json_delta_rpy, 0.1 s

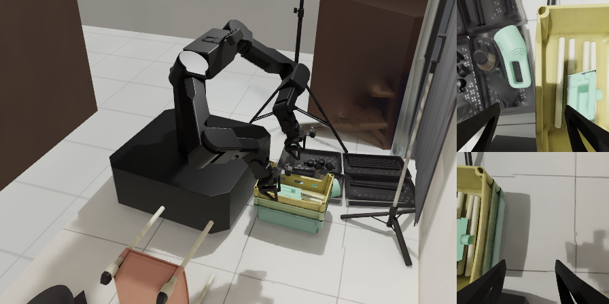R 500 -240 297, 47 9 -88, 16 -99 -1, 56. L 489 111 265, 41 2 -91, 3 -100 -1, 76. Base. Camera 889 -1524 1403, -35 75 -56, 91 42 0

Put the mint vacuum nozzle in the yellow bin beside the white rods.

{"right": {"grip": 0.57}, "left": {"position": {"x": -0.3, "y": 12.9, "z": 4.4}, "rotation": {"roll": 0.1, "pitch": -1.0, "yaw": -0.3}}}
